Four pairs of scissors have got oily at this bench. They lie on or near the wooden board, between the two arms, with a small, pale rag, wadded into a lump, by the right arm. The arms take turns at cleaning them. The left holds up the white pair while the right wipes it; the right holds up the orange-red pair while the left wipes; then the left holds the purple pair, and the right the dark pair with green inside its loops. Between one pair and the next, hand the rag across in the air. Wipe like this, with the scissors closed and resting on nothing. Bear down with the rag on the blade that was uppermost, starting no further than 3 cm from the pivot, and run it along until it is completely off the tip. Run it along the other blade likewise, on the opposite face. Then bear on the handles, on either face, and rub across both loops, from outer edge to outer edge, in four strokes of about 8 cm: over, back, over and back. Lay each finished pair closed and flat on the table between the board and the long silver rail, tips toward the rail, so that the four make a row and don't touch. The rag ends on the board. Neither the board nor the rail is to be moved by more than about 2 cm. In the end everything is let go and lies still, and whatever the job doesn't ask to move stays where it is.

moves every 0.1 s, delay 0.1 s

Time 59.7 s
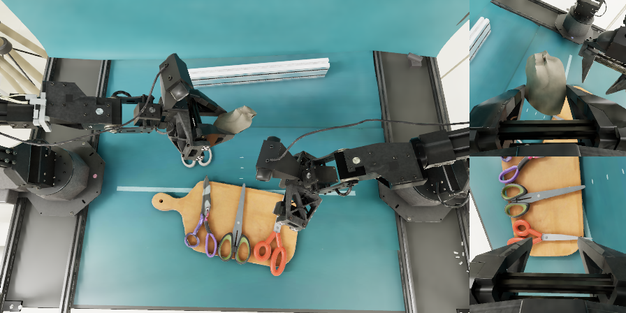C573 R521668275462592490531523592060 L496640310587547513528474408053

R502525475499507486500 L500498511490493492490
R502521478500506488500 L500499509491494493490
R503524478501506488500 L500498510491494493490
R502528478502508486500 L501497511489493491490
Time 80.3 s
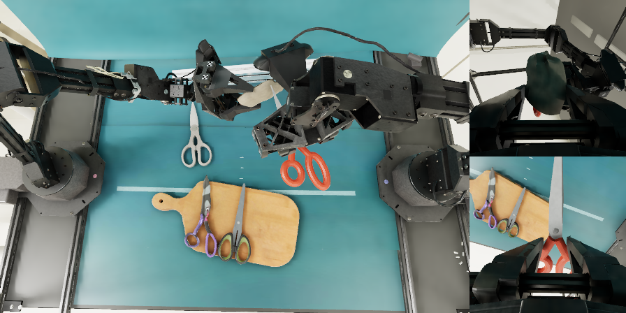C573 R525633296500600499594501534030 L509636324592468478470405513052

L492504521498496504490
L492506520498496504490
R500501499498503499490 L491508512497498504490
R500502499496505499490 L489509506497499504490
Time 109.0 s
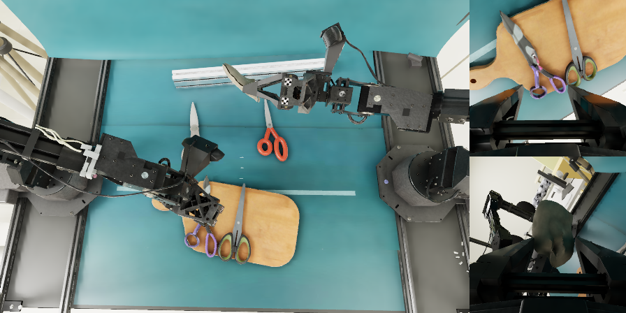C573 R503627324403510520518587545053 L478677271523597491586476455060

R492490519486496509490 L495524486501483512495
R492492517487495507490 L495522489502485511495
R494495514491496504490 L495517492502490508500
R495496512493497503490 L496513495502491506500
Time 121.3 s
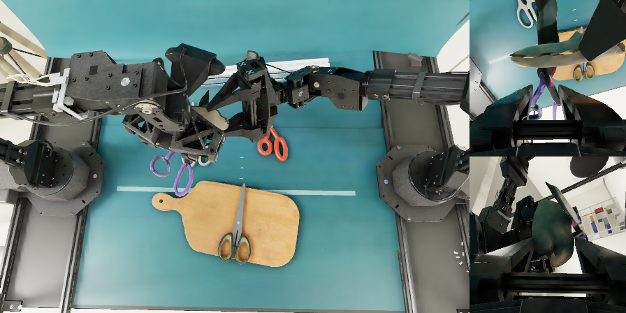C573 R486624305409488460508589455053 L474632293500600500594499465034

R508512516504504497490
R511512524505505497490
R512513528505506497490
R512513528506507497490
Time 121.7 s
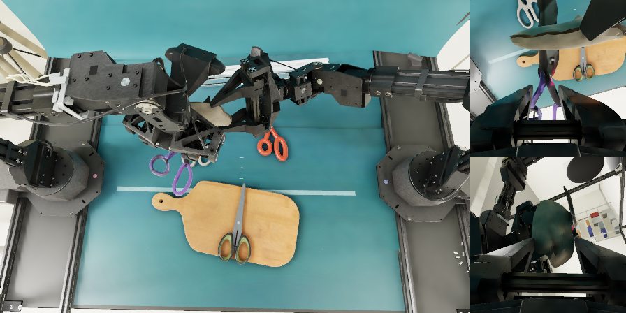C573 R488627309408491462509591459053 L474632293500600500594499465033

R513515526506507497490
R512516524505506498490
R512517523505506498490
R511518522504505498490
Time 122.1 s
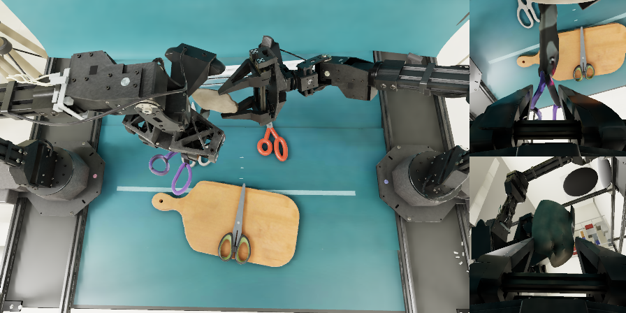C573 R491630317405496468508593464053 L474632293500600500594499465033

R511521521504505497490
R510522520503505497490
R510525521503505497490
R509523521502505498490
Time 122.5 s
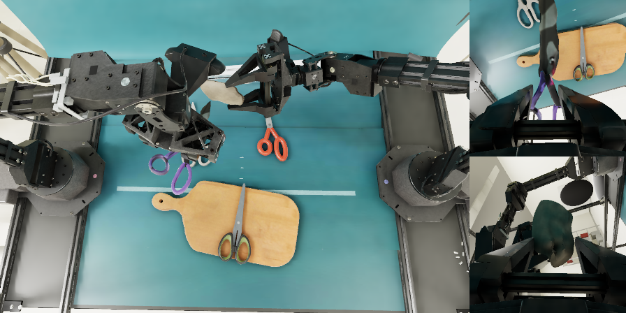C573 R494635324404499473507595468053 L474632293500600500594499465033

R509522521501505499490
R506526514502505504490
R504530507503505507490
R500536498504505511490
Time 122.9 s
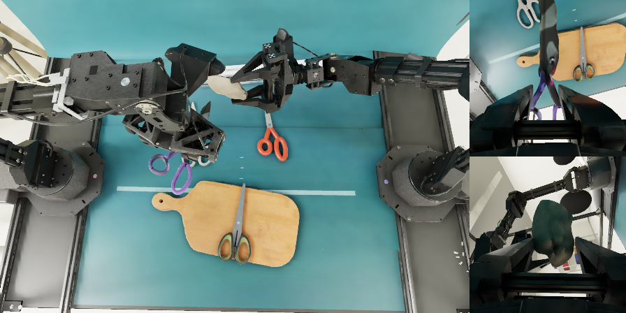C573 R496641329402497479503596472053 L474632293500600500594499465033

R498541492505505514490
R496544485506505516490
R496542483506505517490
R493528475504502513490
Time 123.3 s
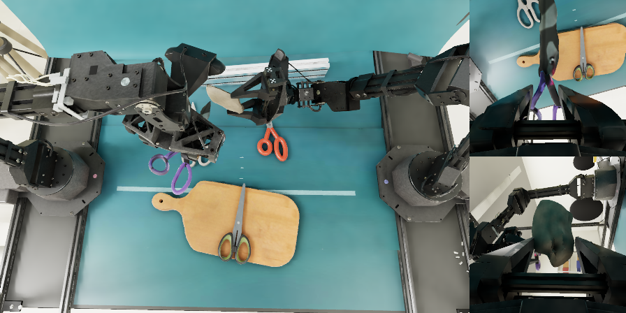C573 R494653327403480483483597482053 L474632293500600500594499465033

R491514467503498510490
R489499462502494506490
R488490462502492504490
R489487469502493503490
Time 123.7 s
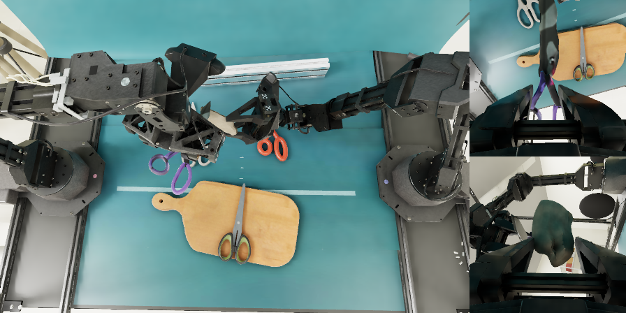C573 R490657315407470479473595484053 L474632293500600500594499465033

R490487472502494503490
R492485476501495503490
R493484478501495503490
R495484482501496503490
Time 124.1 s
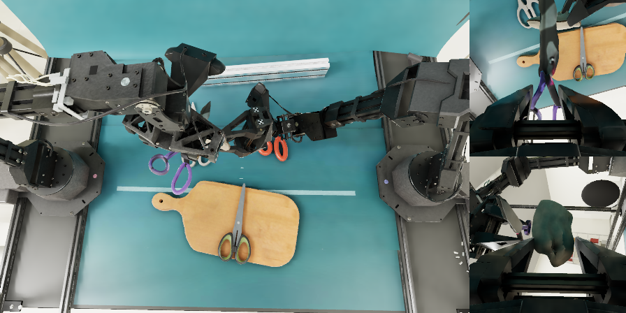C573 R486655306409469472473595483053 L474632293500600500594499465033

R496486486501497503490
R498489491501498503490
R499489493501498503490
R499490493501498502490
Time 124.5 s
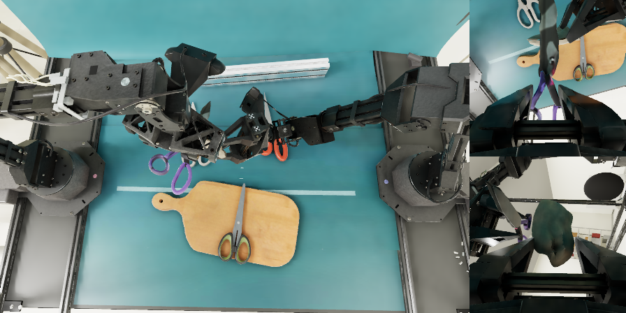C573 R484653301411468469472595483053 L474632293500600500594499465033

R499489492500498502490
R499489491500498502490
R499489491501498502490
R499489493501498503490
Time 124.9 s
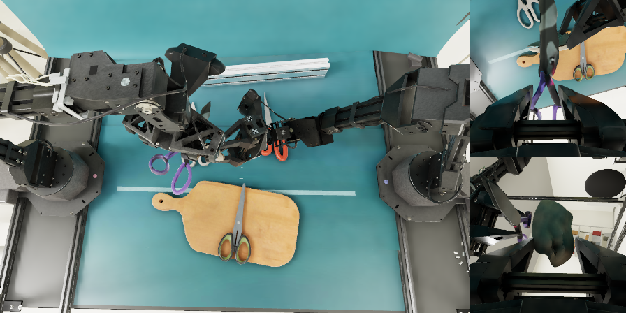C573 R483652299411468467472594482053 L474632293500600500594499465033

R500490496
R501492498
R502493499
R502493499
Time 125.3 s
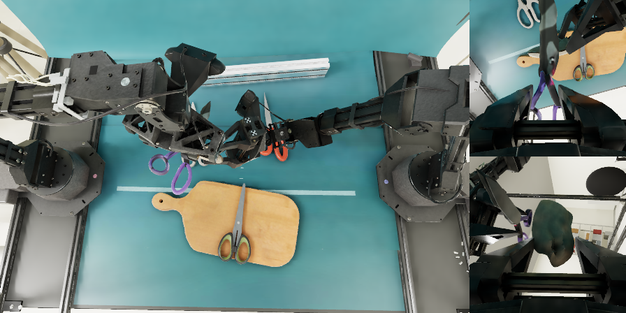C573 R483651298412467466472594483053 L474632293500600500594499465033

R502493499
R502494499
R501496499
hold
hold
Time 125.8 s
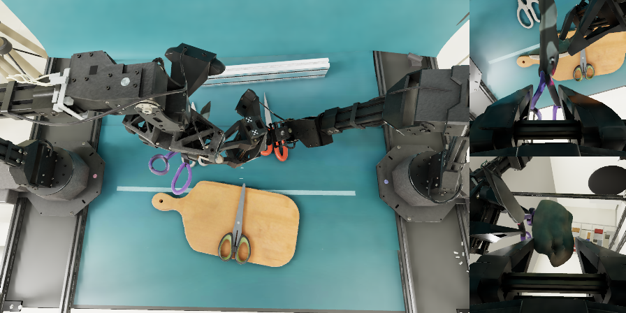C573 R483649297413466465470594483053 L474632293500600500594499465033

hold
R501497501
R502495502
R502495502
R502496503
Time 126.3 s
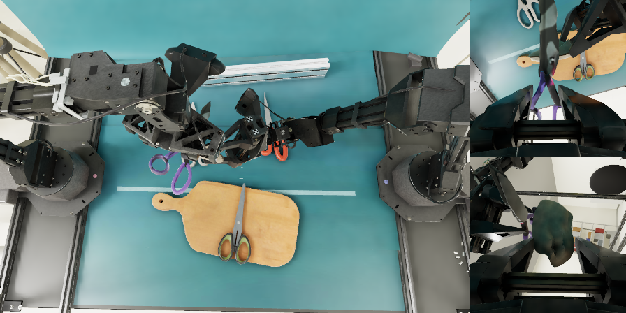C573 R483647297413465465469594483053 L474632293500600500594499465033

R502497504
R502498504
R502499506
R502498506
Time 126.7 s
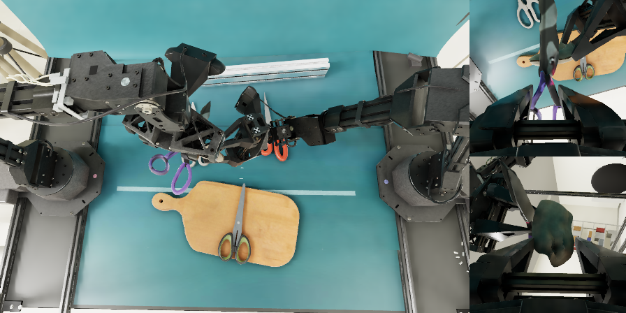C573 R484645297414465464469593483053 L474632293500600500594499465033

R502500507
R502500506
R502497507
R502497508
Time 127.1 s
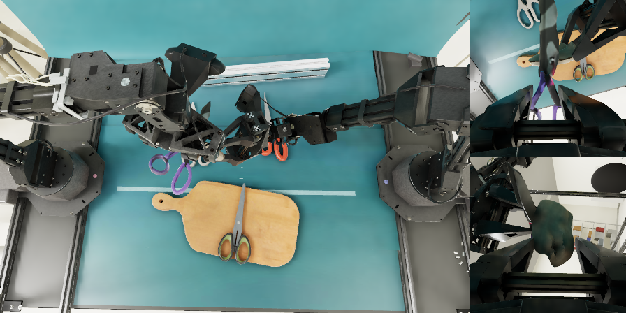C573 R484644297413465464470594483053 L474632293500600500594499465033

R500500500500500500490
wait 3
R501499507500502499490
R503498513499503499490
R506499520499505499490
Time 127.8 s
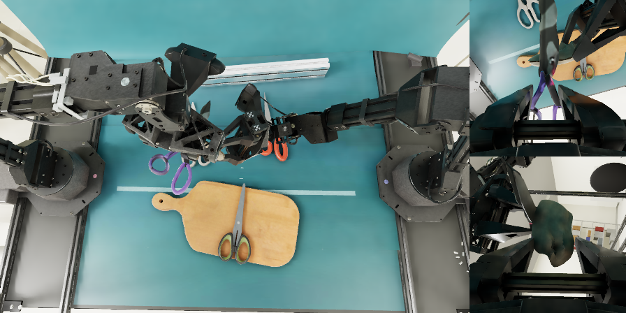C573 R484644297413466464470594483053 L474632293500600500594499465033

R510500527499506499490
R511500532499507498490
R512500533499507498490
R512499530499506498490
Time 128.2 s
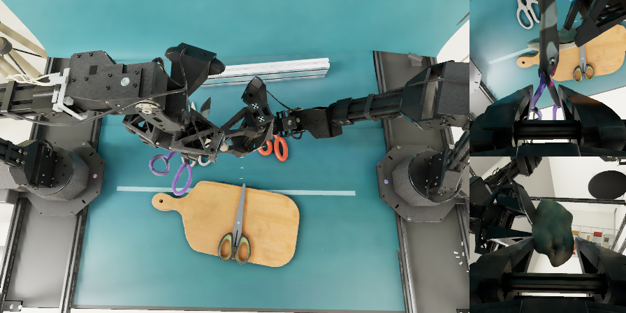C573 R486644304411467468471594484053 L475632293501600500594499465033

R512499528499506498490
R511498527499506498490
R511497526499505498490
R511496526499505497490
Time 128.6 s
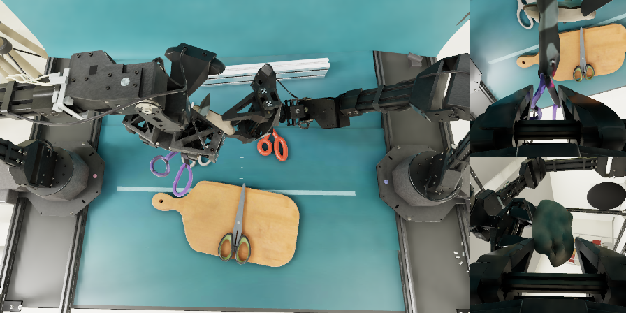C573 R490642312409468474471594485053 L474632293501600500594499465032

R511495526499505497490
R511494525499505497490
R511494524498505498490
R510497525498505497490
